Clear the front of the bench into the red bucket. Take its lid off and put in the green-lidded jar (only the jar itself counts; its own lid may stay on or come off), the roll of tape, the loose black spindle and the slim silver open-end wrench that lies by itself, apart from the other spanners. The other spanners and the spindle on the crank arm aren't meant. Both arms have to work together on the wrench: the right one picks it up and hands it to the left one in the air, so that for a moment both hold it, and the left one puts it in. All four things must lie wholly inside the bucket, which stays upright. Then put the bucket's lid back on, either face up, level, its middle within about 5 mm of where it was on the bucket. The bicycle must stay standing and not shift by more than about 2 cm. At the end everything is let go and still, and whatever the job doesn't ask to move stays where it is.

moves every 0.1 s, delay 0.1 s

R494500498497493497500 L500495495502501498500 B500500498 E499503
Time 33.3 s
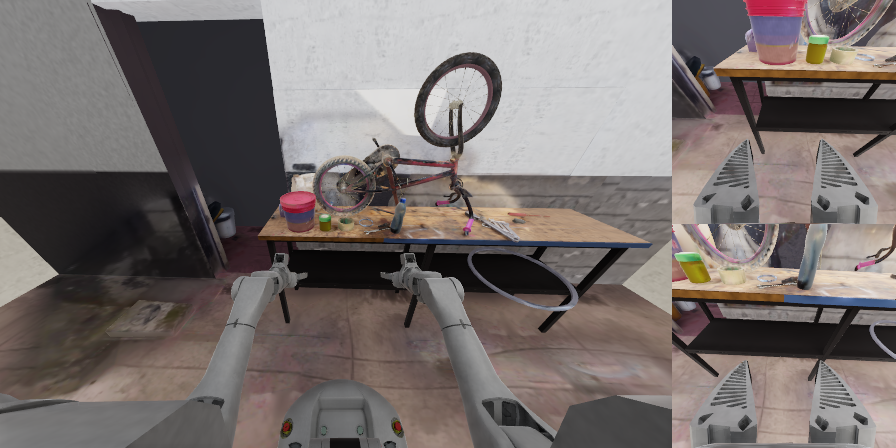C530 R570661413500565576600499501119e559601266 L449660410502566575600497500118e441601262 E500530

R487500496495487493500 L502490490504502495495
R489497497494485491494 L501488486505503494490
R490497497494484491495 L501489485505503494492
R492496498495484491494 L500489485505503495493
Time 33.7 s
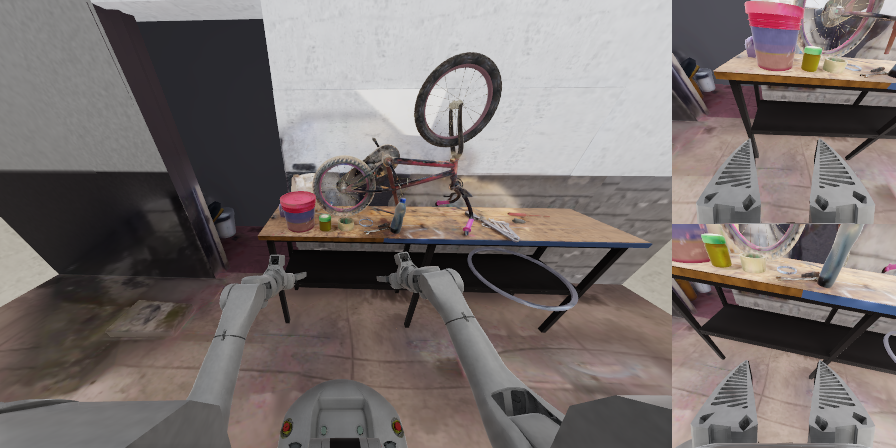C530 R563662410491572569597490523113e568601269 L450655406509560579599490496109e439601254 E500530

R492496498495485491500 L501489486505503495494
R492496498494485490495 L501488486505503494491
R492496499494484490500 L501488485505503494494
R494495500495485491495 L501488485505503495492
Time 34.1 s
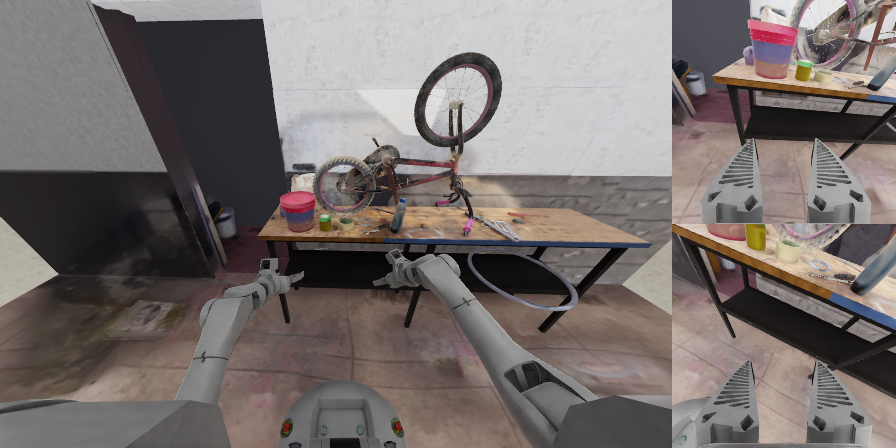C530 R557662408485578561589483543108e577598275 L450651402516554583598484491099e436602246 E500530

R495495500495485491500 L502488485505503495494
R493495500495485491495 L501487484505502494491
R495494502495485491500 L501486483505502494494
R494493502495485491494 L502485482505503495491
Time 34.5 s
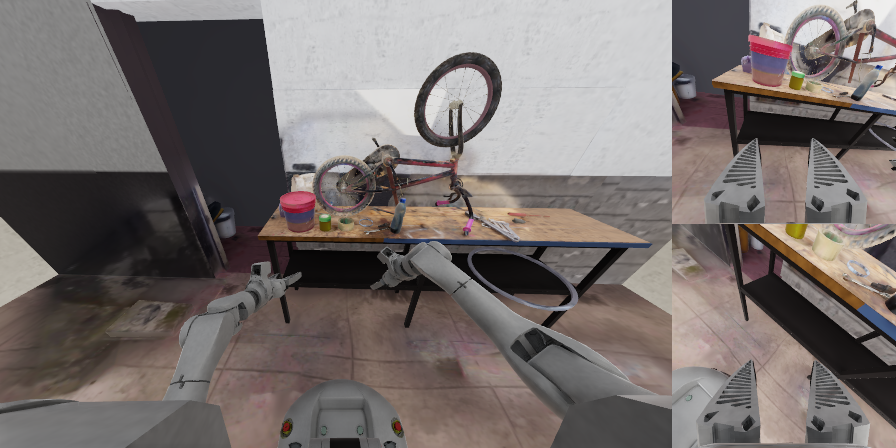C530 R551662405482584550573478564101e586592284 L451645396523546586596477486088e435601237 E500530

R493491503495485491500 L503485482505503495494
R491491504496485491495 L502484482505503495491
R491490505496485491500 L501484482504502495494
R491490503496484492494 L501484482504502495492
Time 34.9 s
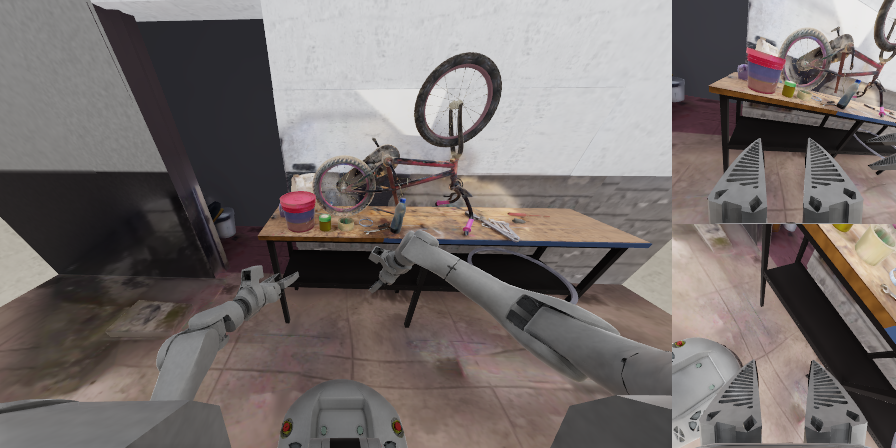C530 R546662402483591538554476581093e591584294 L451638389529538588594472481076e435600228 E500530

R491488504496484492495 L502484482504502495495
R491488503496485492493 L502484481504502496492
R489487503496485492500 L502483481503502497494
R488487501495484492493 L502484482503501497492
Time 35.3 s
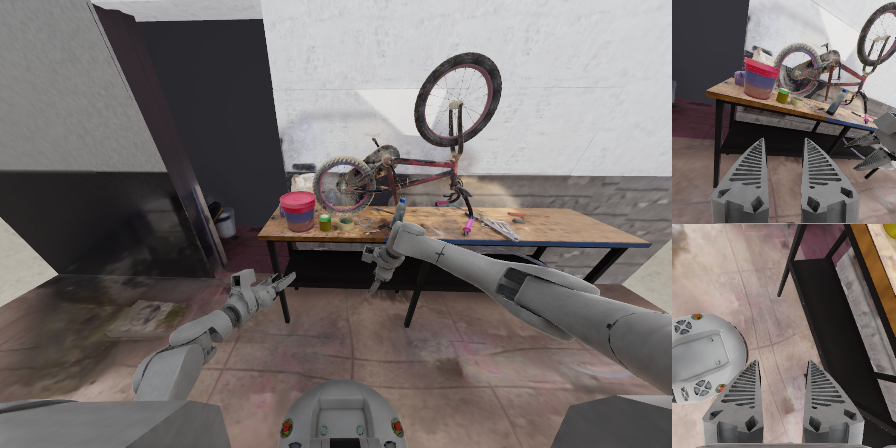C530 R542661400487595527531478593084e591576304 L452631382534532589592468477066e435598220 E500530

R489486501495484492495 L502484482503501496495
R490484500496484493492 L502484482503502496492
R490484498495483493494 L501483482503502497494
R493483495495483493489 L501483482503501497492
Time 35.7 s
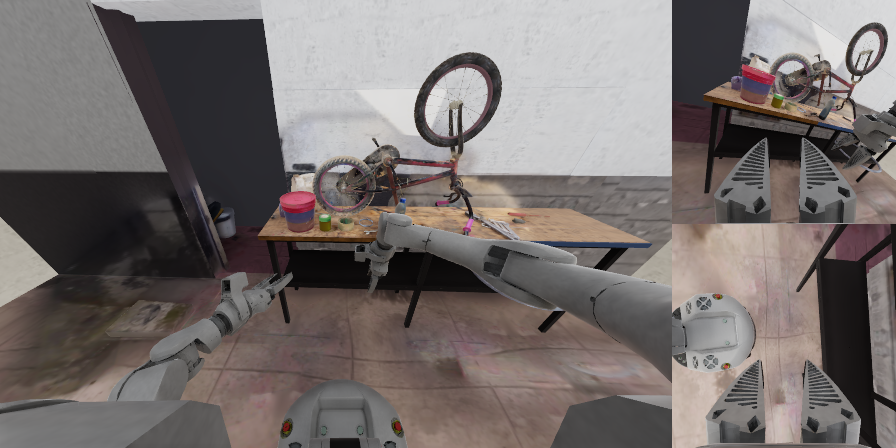C530 R538658397492598516506484599073e587568311 L453625375537526589590465473056e436595213 E500530

R494479495495484493492e498469520 L502483482503501497495
R500474490496485493483e506464518 L502485483503501497493
R504465495498487495487 L501487485502501497495
R504471494497489496495 L501489488502501498500
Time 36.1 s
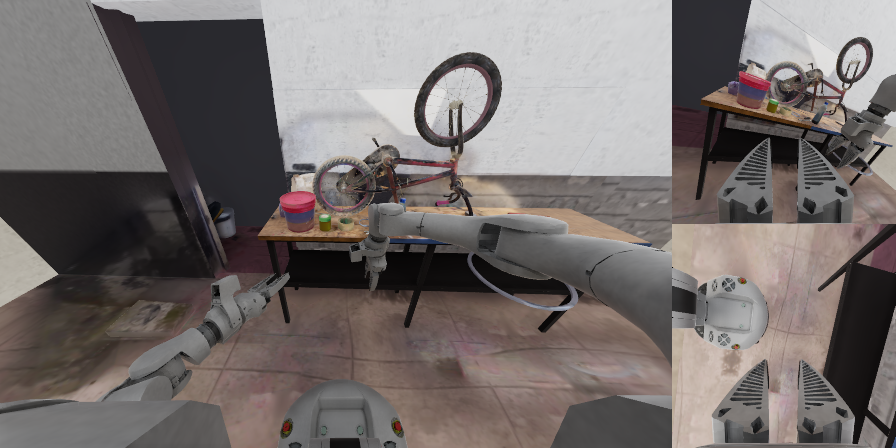C530 R537651392500600508483493598052e587558318 L454618369539521589588463470046e437593207 E500530

R504480493497491497487 L501491491502501498494
R504484494498493497487e508476507 L500493493501500498494
R504487495499495498494e508475507 L500494494
R502483502501496499500 L501495495501501499500
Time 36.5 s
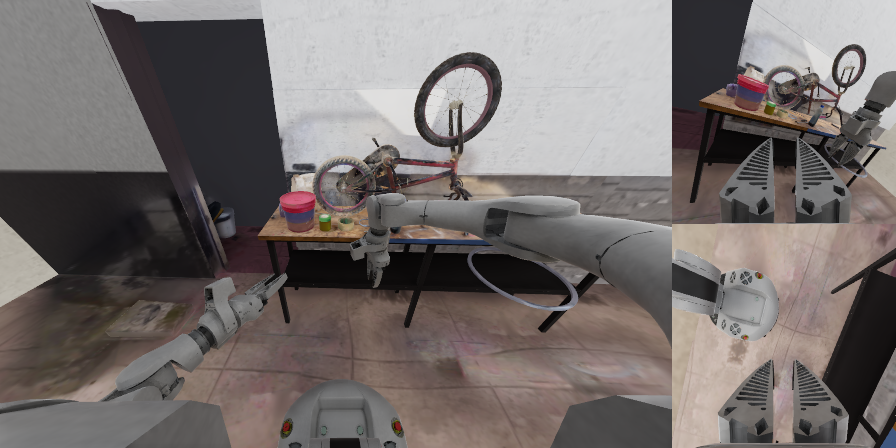C530 R539644387504600503471499596035e590550320 L454615365540518590587461469039e438591203 E500530

R501487501500496499500 L500497496
R501493497499497499500 L500497497
R502494497499498499500e502481505 L500497497
R502495496499498499500e502478505 L500497497
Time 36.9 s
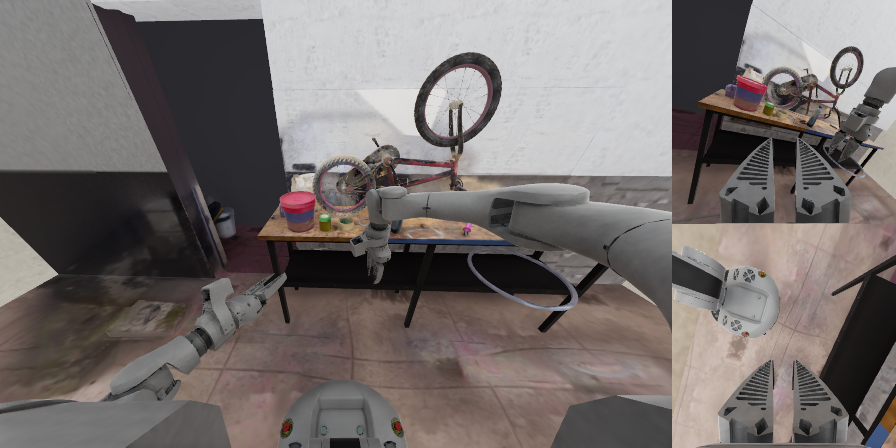C530 R539641386505600502468500595035e591545321 L454614364541518589586461468039e438591202 E500530

R500488505501497499500 L500498498
R499491502501497499500 L501497498501500499500
R500495498 L501498498
R501498499e500487503 L500498498
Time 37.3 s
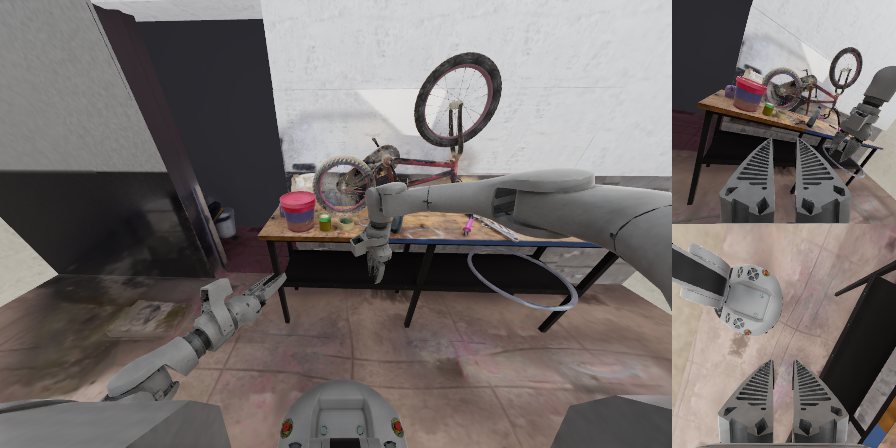C530 R539639386506600502464500593035e591540323 L454613363541517589586461468039e438590202 E500530

R502499500e499488503
R499494506
R498497503
R498499501
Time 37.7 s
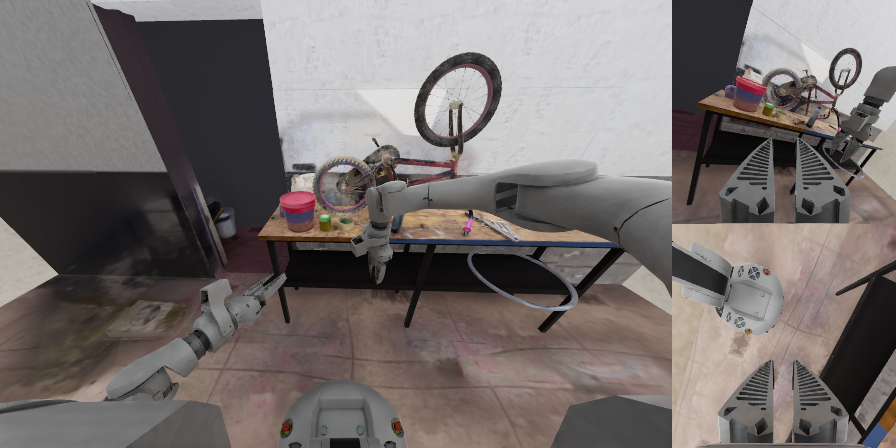C530 R540638386507600502465501594035e592537323 L454613363541517589586461468039e438590201 E500530

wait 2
B505499500
B510498500
B514497500
B518496500
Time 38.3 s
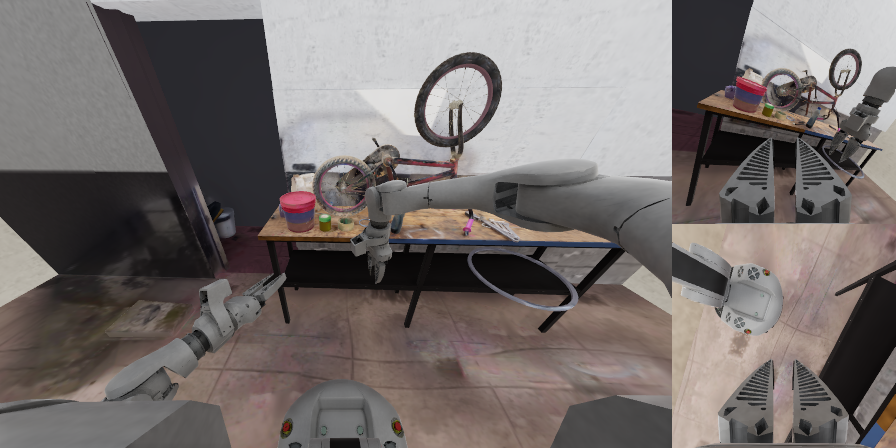C530 R540638386507600502464500593035e592537324 L454613363541517590586461468039e439590202 E500530

B520495500
B521495500
B521494500
B521494500
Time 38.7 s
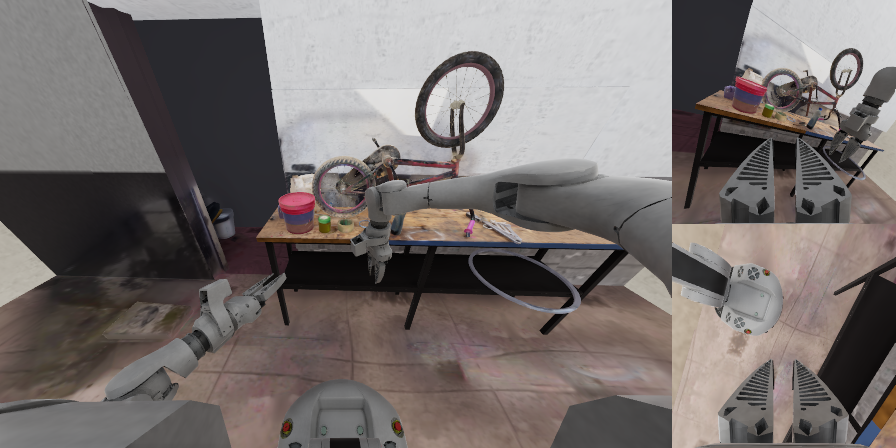C531 R540641385507600502467500594035e590540321 L454616364544517588585461465039e434593202 E500530

B521494500
B521494500
B521495500
B521495500
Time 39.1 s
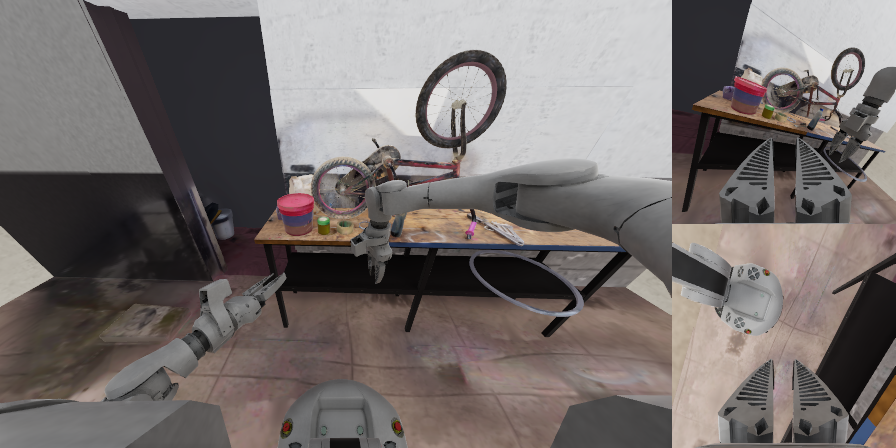C530 R538643385507600502467500594035e588541320 L452617364544517588585461465039e432595203 E500530

B521495500
B521494500
B521494500
B521494500
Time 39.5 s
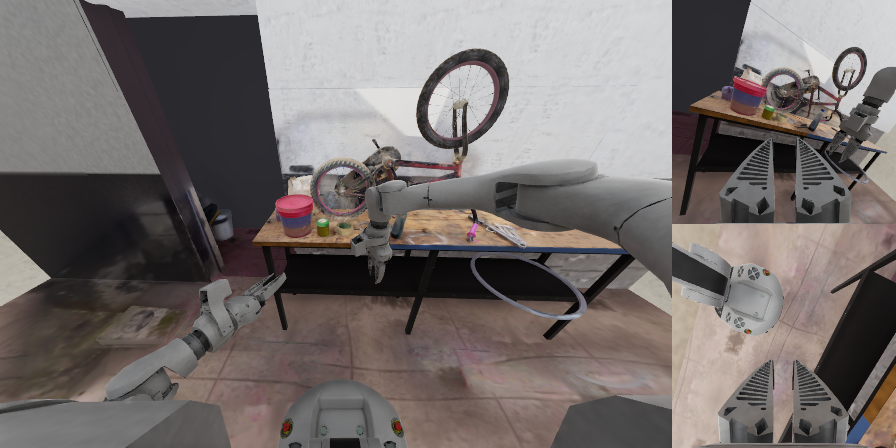C530 R540639384507600502467500594035e590537320 L454614363544517588585461465039e434591202 E500530

B521494500
B521494500
B521494500
B521494500
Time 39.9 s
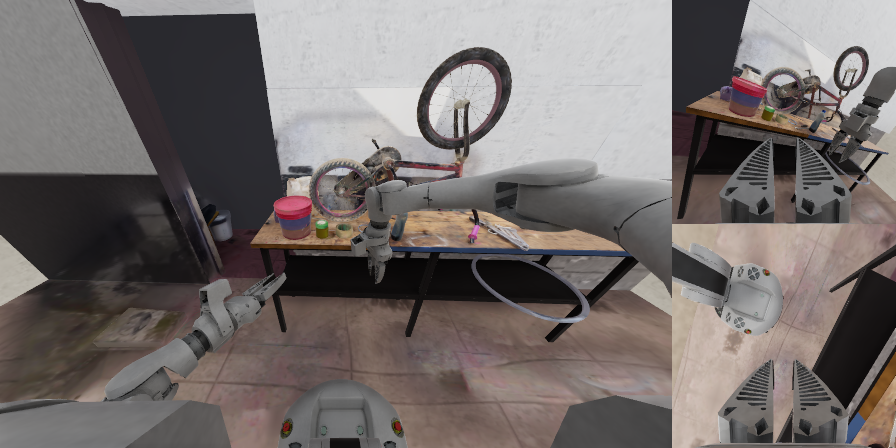C531 R536643384507600502468500595035e586542319 L450618364545517588585461465039e428595203 E500530

B521494500
B521495500
B521495500
B521495500
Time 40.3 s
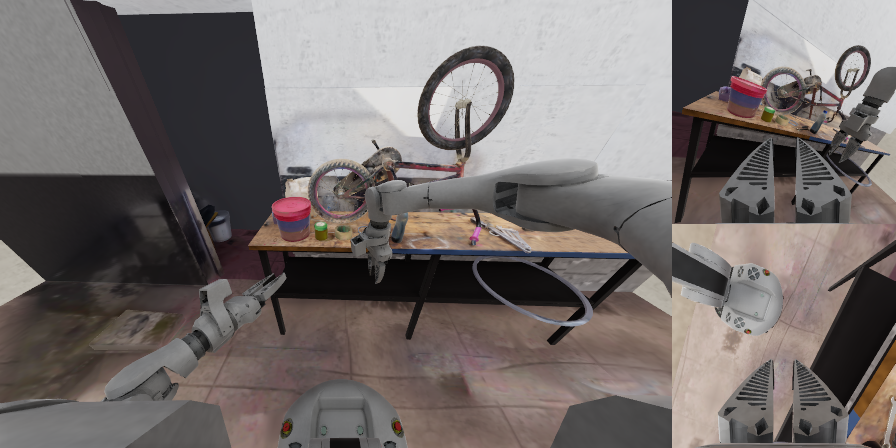C530 R540643381507600502467500595035e590542317 L454618361544517588585461465039e433595200 E500530

B521494500
B521494500
B521494500
B521494500
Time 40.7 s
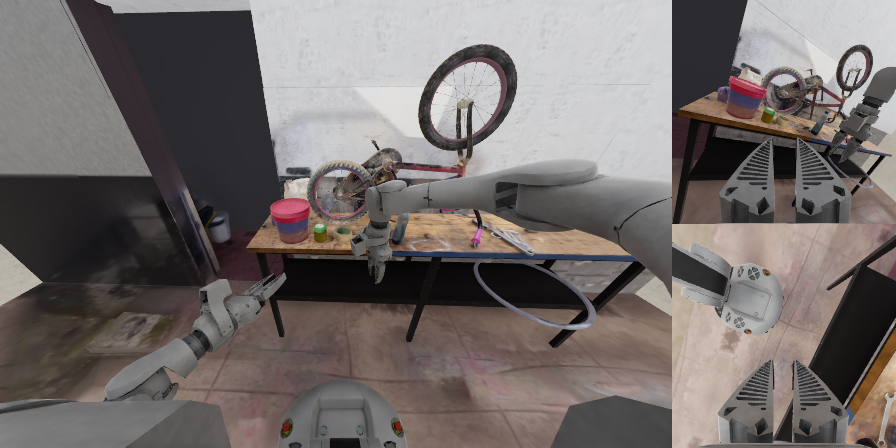C530 R538640385507600502466500594035e589539322 L452615363542517589586461467039e434592202 E500530

B521494500
B521494500
B521494500
B521495500
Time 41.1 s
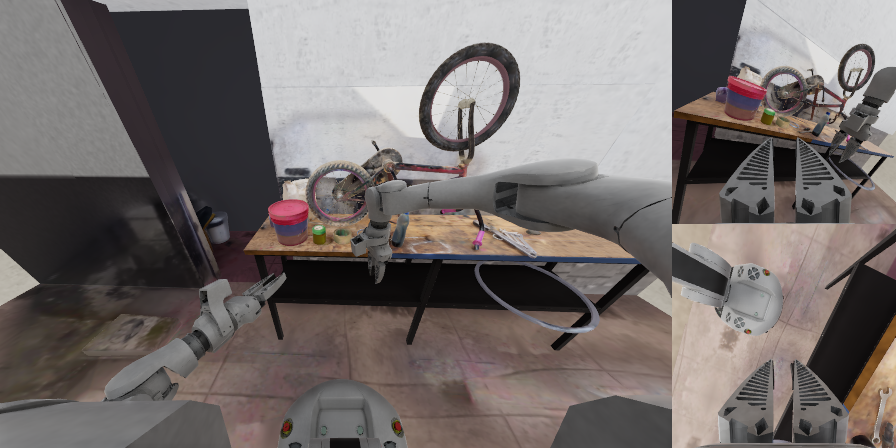C530 R539639389507600502466500594035e590537325 L453614367543517589585461466039e435591206 E500530

B521495500
B521495500
B521494500
B521494500
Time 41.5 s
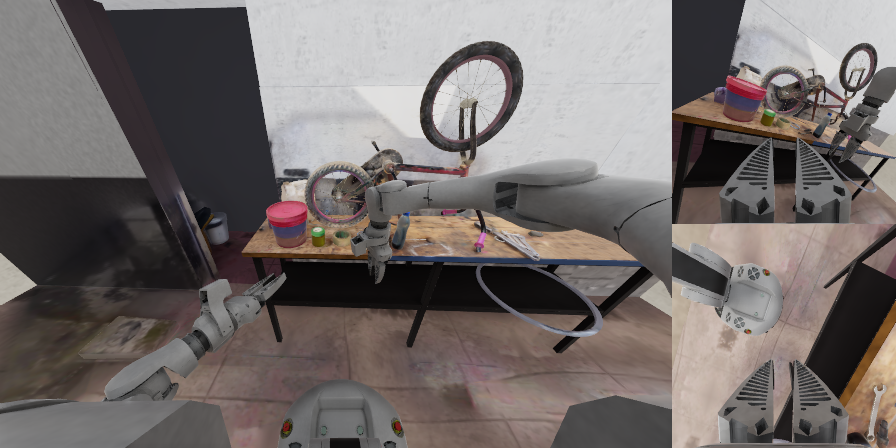C530 R540641384507600502468500595035e589539320 L454615364545517588585461464039e432592203 E500530

B521494500
B521494501
B521494500
B521494500
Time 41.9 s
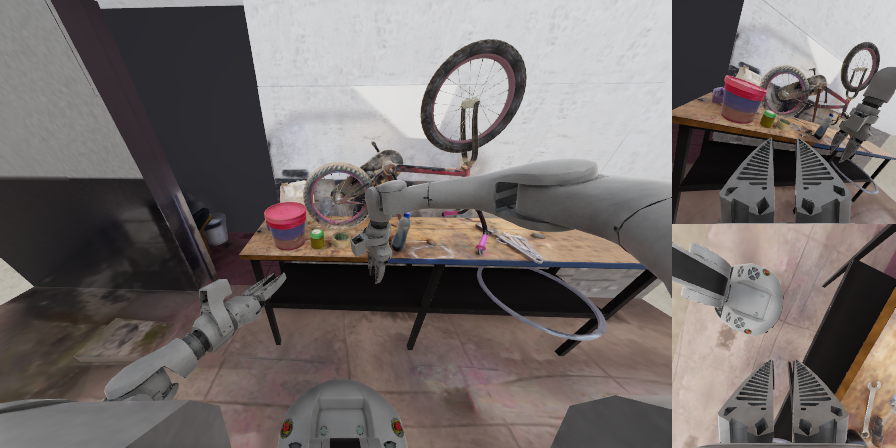C531 R537641382507600502466500594035e587539319 L451615361543517589585461466039e432593199 E500530

B521494500
B521495500
B521495500
B521495500
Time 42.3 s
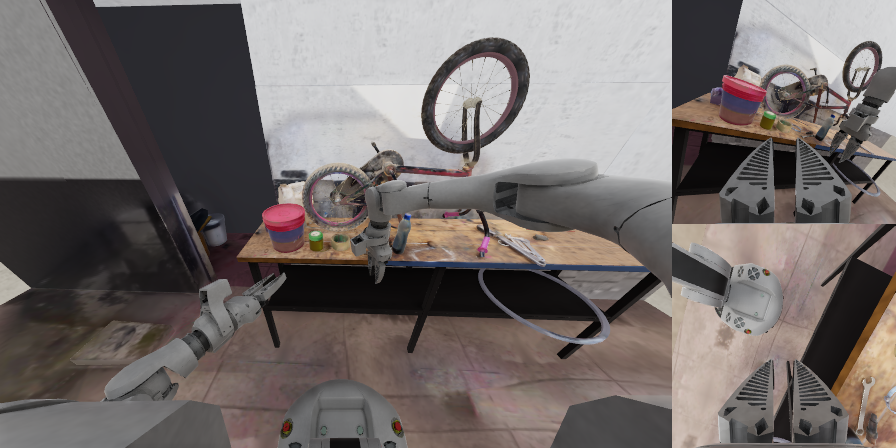C531 R539641385507600502466500594035e590540322 L454616364543517589585461466039e435593202 E500530

B521494500
B521494500
B521494500
B521494500
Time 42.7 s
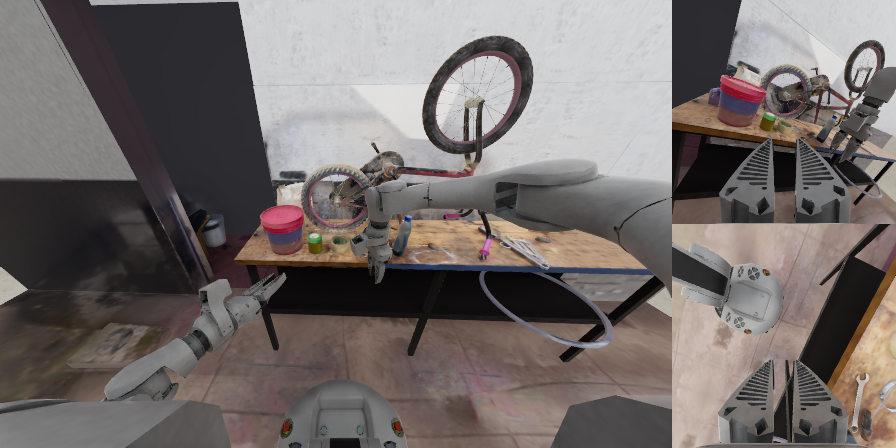C530 R539639387507600502467500595035e589538322 L453614366544517588585461465039e432591205 E500530

B521494500
B521494500
B521494500
B521494500
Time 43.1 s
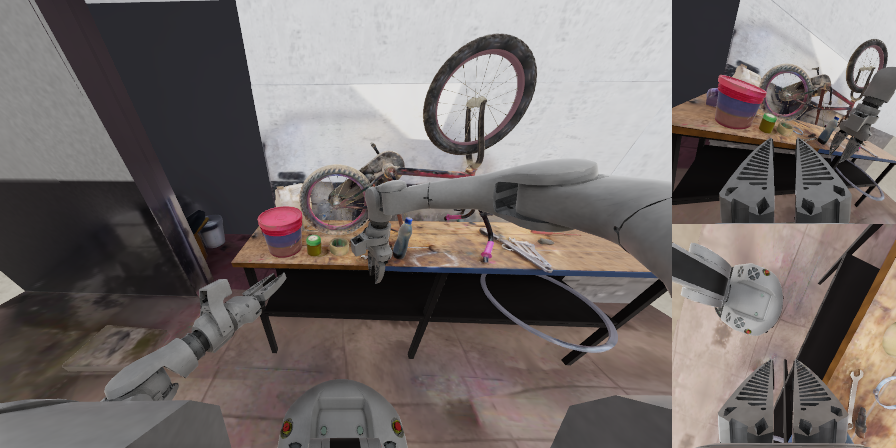C530 R535641382507600502467500594035e586540318 L449616361543517589585461466039e430593199 E500530

B521495500
B521495500
B521495500
B520494500
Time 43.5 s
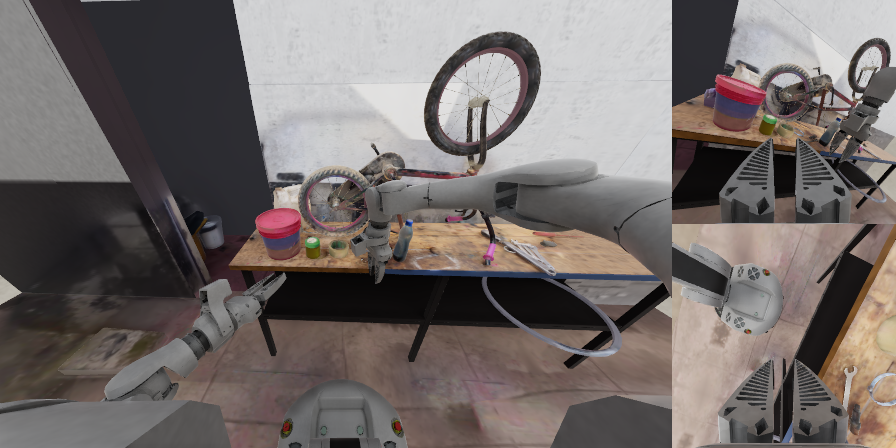C531 R540642386507600502467500594035e590540322 L454617365543517589585461466039e434594203 E500530

B521494500
B521494500
B521494500
B521494500
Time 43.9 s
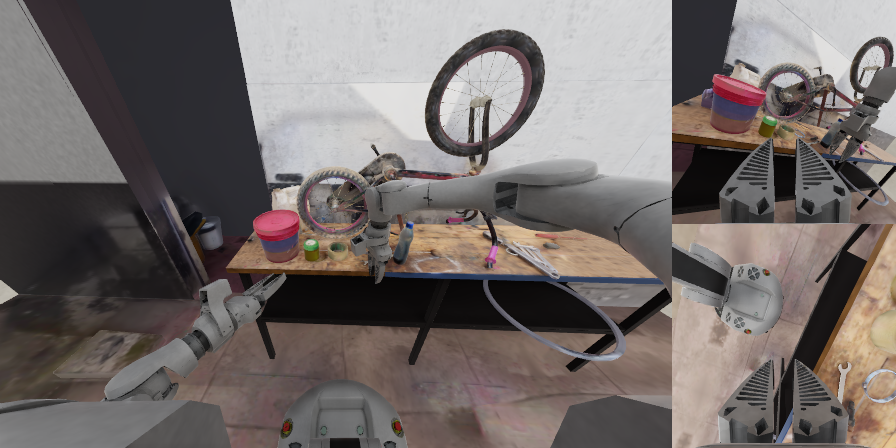C531 R535639380507600502466500594035e585538316 L449614359543517589585461466039e430591197 E500530

B521494500
B521494500
B521495500
B521495500
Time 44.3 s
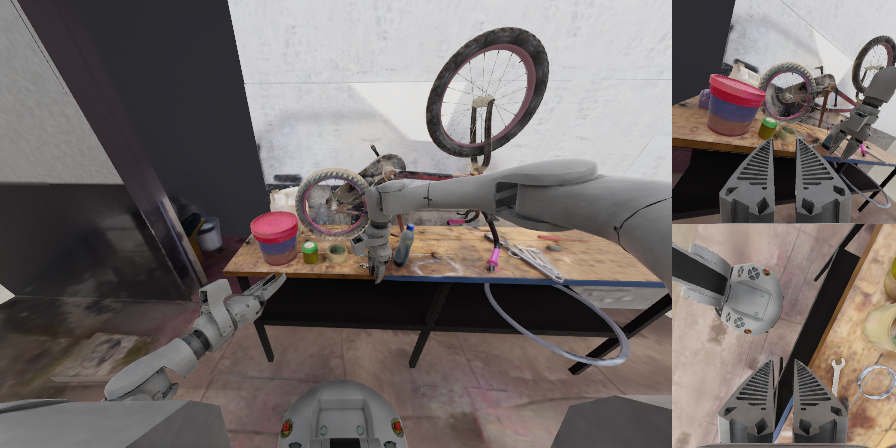C530 R540640385507600502467500594035e590538321 L454614364544517588585461465039e434591203 E500530

B521495500
B521494500
B521494500
B521494500
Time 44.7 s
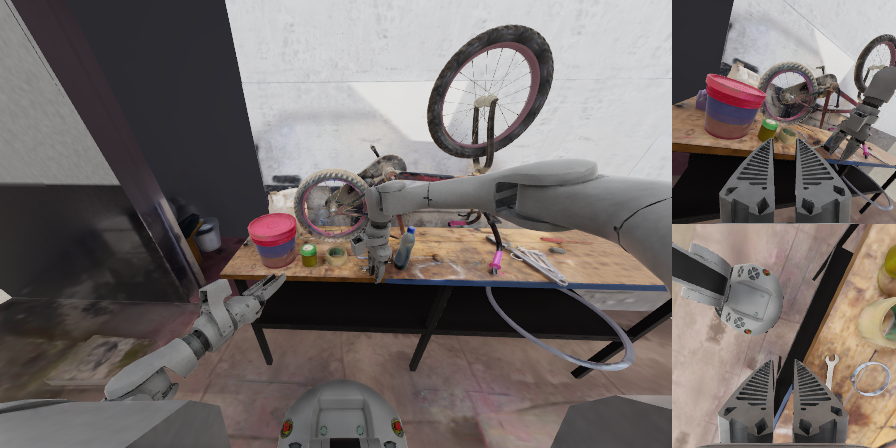C530 R538640384507600502467500594035e588538320 L452614363544517588585461465039e432592202 E500530

B521494500
B521494500
B521494500
B521494500
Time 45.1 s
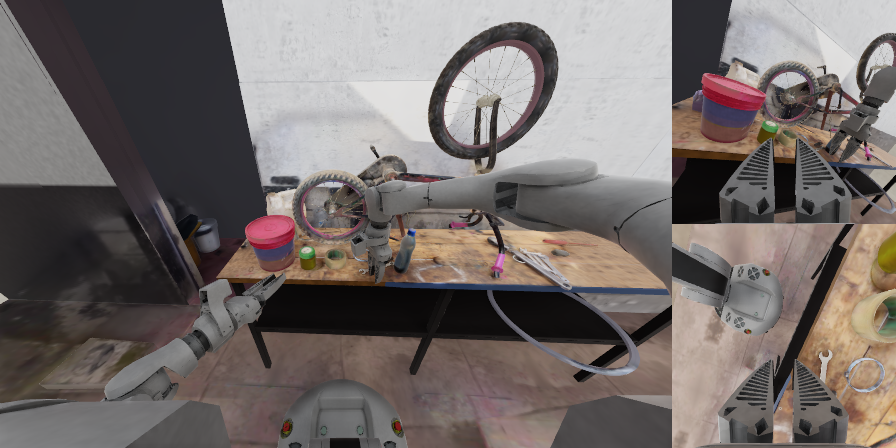C530 R539640387507600502466500594035e590539323 L453615365543517589585461466039e434592204 E500530

B521495500
B521495500
B521495500
B521494500
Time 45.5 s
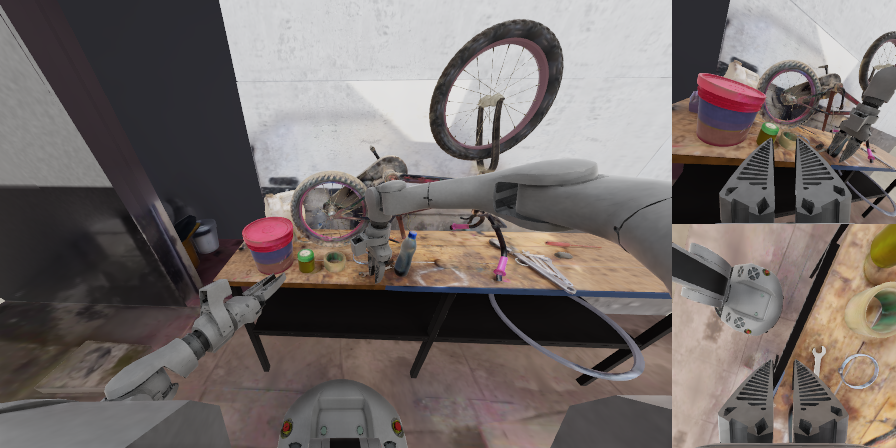C529 R541638387507600502467500594035e591536323 L455613367544517588585461465039e435590205 E500530

B521494500
B521494500
B521494500
B521494500
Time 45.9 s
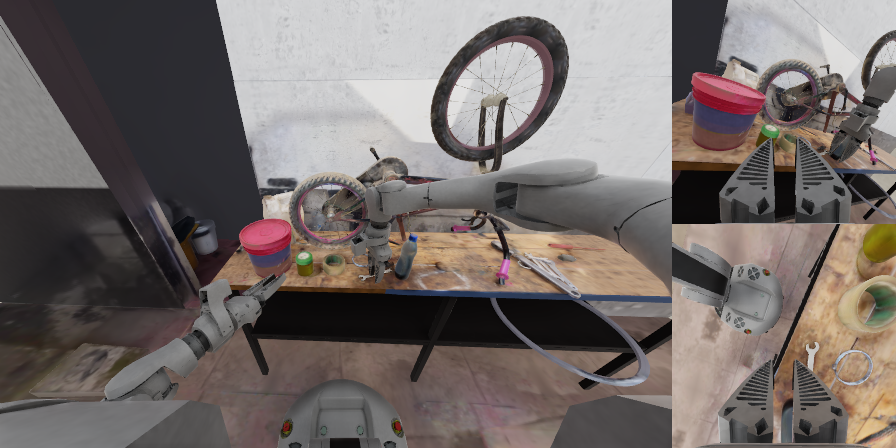C530 R538639386507600502467500594035e588537321 L451613365544517588585461465039e431591204 E500530

B521494500
B521494500
B521494500
B521495500
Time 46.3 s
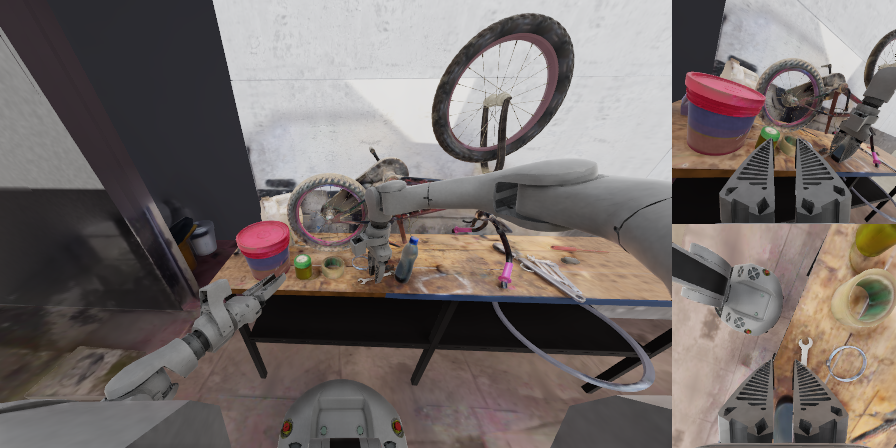C530 R536642384507600502466500594035e586540320 L450617362543517589585461466039e431594201 E500530

B521495500
B521495500
B521494500
B521494500
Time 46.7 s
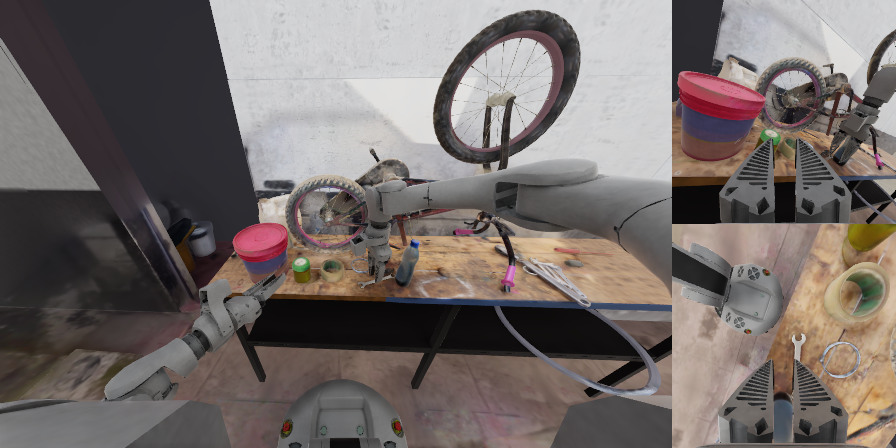C531 R542642381507600502467500594035e592541317 L456617360543517589585461466039e436594198 E500530

B521494500
B521494500
B521494500
B521494500
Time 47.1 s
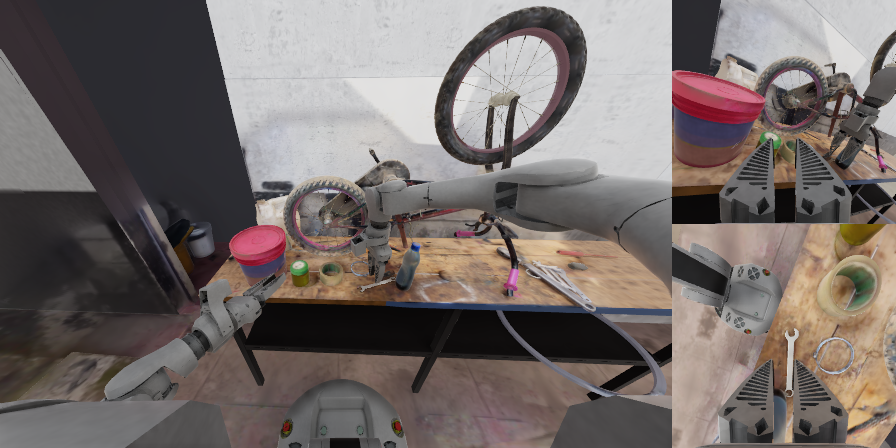C530 R538642386507600502466500594035e588541322 L452617365543517589585461466039e433594203 E500530

B516495500
B511497500
B506498500
hold
